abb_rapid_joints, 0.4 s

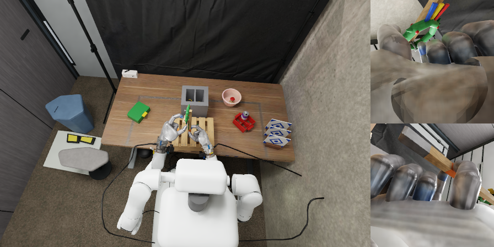R joints -80 -3 -16 -92 -15 49 -3, 381 40 254, 13 95 29, -99 14 0, 11, tips -44 -158 215, -46 -192 218, -19 -163 136, 2 -167 131, 22 -172 125. L joints 97 19 7 -138 13 -28 15, 338 75 440, 35 -92 19, 87 39 30, 41, tips -44 137 216, -46 200 218, -11 152 137, 10 155 132, 31 158 127. Camera -179 42 1379, 48 2 -88, 6 -100 1
T_ROB_R: MoveAbsJ [-80.2,-2.9,-15.6,-92.3,-15.3,49.0,-2.7], vmax, fine, tool0;
T_ROB_R: g_MoveTo 11.4;
T_ROB_R: Set_thumb [-44.2,-158.5,215.3];
T_ROB_R: Set_index [-45.6,-191.5,217.6];
T_ROB_R: Set_middle [-18.6,-163.1,136.4];
T_ROB_R: Set_ring [1.5,-167.3,131.0];
T_ROB_R: Set_little [22.0,-171.7,125.4];
T_ROB_L: MoveAbsJ [97.1,19.1,6.5,-137.9,12.8,-28.5,14.5], vmax, fine, tool0;
T_ROB_L: g_MoveTo 41.3;
T_ROB_L: Set_thumb [-44.4,137.2,215.9];
T_ROB_L: Set_index [-45.9,199.6,218.3];
T_ROB_L: Set_middle [-10.7,152.2,136.6];
T_ROB_L: Set_ring [9.7,155.1,131.7];
T_ROB_L: Set_little [30.6,158.2,126.7];

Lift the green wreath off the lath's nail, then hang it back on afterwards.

T_ROB_R: g_MoveTo 0.0;
T_ROB_R: Set_thumb [-44.2,-158.4,215.4];
T_ROB_R: Set_index [-45.5,-191.4,217.5];
T_ROB_L: MoveAbsJ [95.6,18.1,8.8,-138.7,14.6,-26.0,14.4], vmax, fine, tool0;
T_ROB_L: g_MoveTo 43.6;
T_ROB_L: Set_index [-45.8,199.4,218.3];
